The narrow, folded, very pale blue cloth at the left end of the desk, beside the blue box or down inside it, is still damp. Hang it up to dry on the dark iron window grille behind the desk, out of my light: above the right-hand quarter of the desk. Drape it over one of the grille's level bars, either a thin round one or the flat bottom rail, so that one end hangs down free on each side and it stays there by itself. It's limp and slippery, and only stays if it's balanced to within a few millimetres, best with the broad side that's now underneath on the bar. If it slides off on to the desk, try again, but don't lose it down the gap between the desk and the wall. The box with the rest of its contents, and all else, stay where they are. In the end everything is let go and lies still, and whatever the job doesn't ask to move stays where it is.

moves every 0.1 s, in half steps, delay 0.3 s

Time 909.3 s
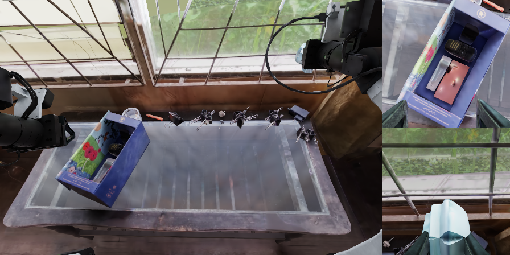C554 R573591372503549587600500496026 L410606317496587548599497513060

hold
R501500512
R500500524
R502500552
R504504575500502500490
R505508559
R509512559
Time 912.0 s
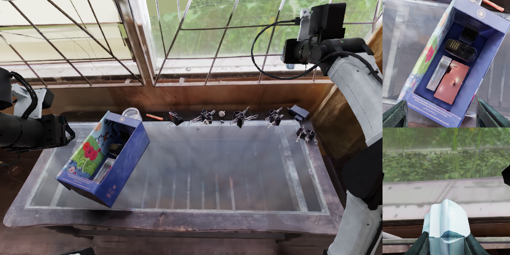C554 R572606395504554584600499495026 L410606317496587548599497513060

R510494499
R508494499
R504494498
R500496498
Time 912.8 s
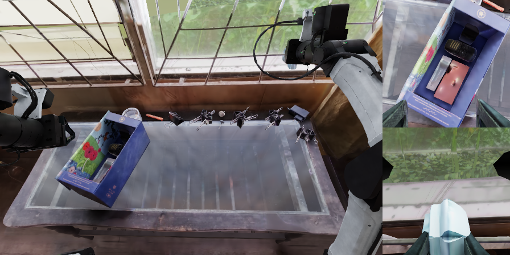C554 R573607395504554584600500495026 L410606317496587548599497513060

R498494500
R498494500
R498494500
R498494500
R498494500
R498494500
R498494500
R500494500502500500514
R500496500500500500505
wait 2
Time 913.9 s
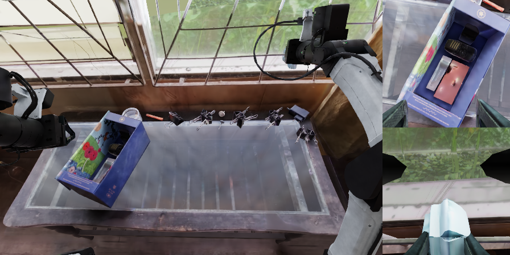C554 R573606395504553584600500495028 L410606317496587548599497513060

R500506498
R500508498
R498508498
R500508498
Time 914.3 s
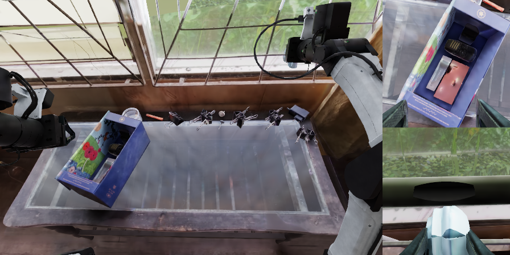C554 R573605395504552585600500495031 L410606317496587548599497513060

R500506500
R500506500
R500506500
R500506500
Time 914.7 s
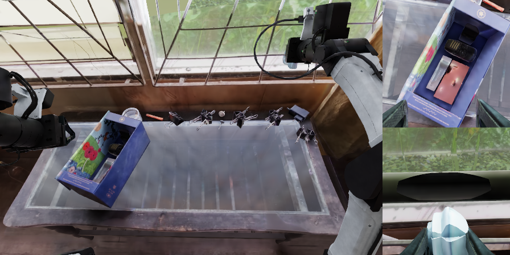C554 R573605395504553585600500495031 L410606317496587548599497513060

R500506500
R500506500
R500506500
R500504500
R500506500
R502504500
R502506500
R500504500
R500504500500500500529
R500504500500500500529
R500504500500500500515
R500496500
R500492502
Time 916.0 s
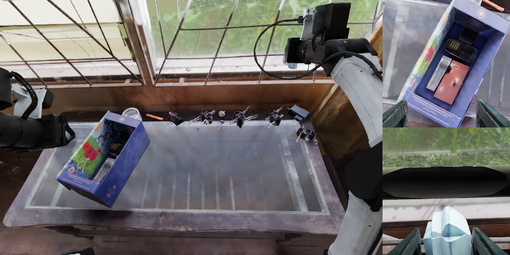C554 R573606395504554584600500495059 L410606317496587548599497513060

R500492502
R499490490
R498490478
R498484450
R498470430506502500500
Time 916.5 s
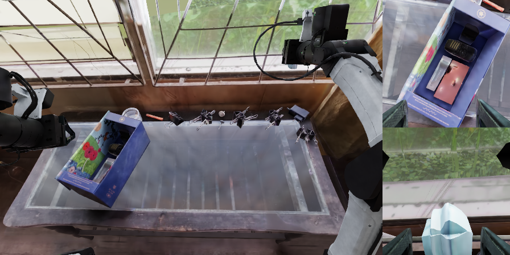C554 R573607395504554584600500495060 L410606317496587548599497513060

R501462444510502501500
R498448446512502501500
R496452450510502501500
R494468445
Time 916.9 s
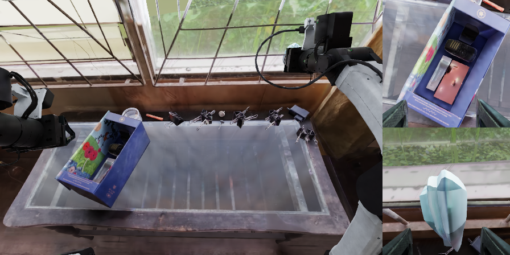C554 R574607384505557582600500495060 L410606317496587548599497513060

R493476461
R494464449
R494454431
R495468439
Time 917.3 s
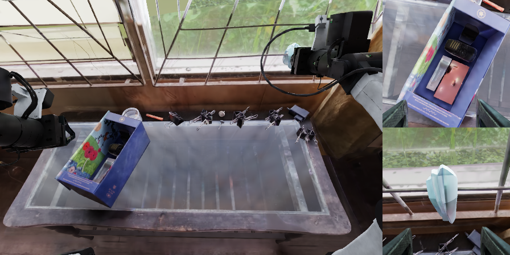C554 R574600376505552585600500495060 L410606317496587548599497513060

R495482459
R499506484494502502500
R498526498490502501500
R498526500490502501500
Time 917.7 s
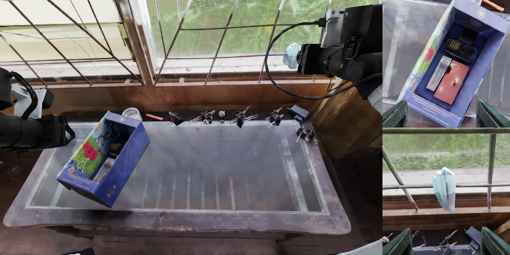C554 R573591368504549587600500495060 L410606317496587548599497513060

R498524502492502501500
R498520504494502502500
R498516504
R500514504
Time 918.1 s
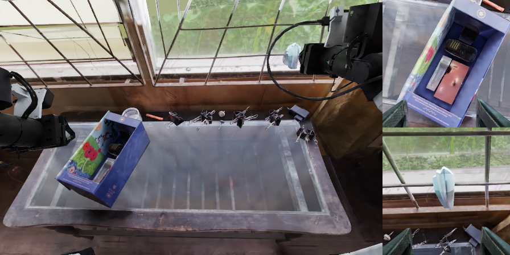C554 R573592367505551586600500495060 L410606317496587548599497513060

R500510504
R500504502
hold
hold
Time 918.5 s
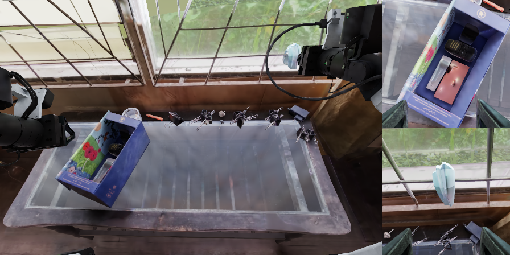C554 R573594367505553585600500494060 L410606317496587548599497513060

hold
hold
hold
hold
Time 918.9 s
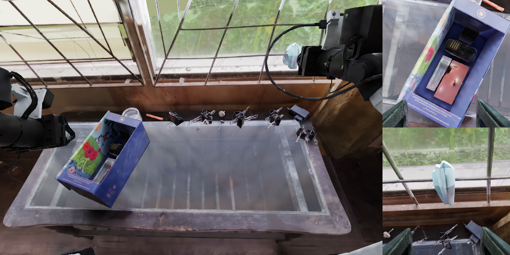C554 R573594367505553585600500494060 L410606317496587548599497513060

hold
hold
hold
hold
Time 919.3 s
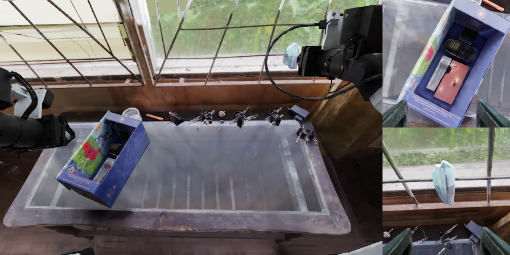C554 R573594367505553585600500494060 L410606317496587548599497513060

hold
hold
hold
hold
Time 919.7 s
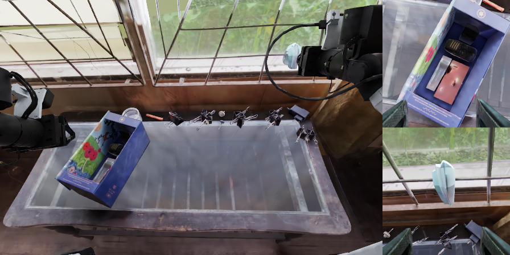C554 R573594367505553585600500494060 L410606317496587548599497513060

done
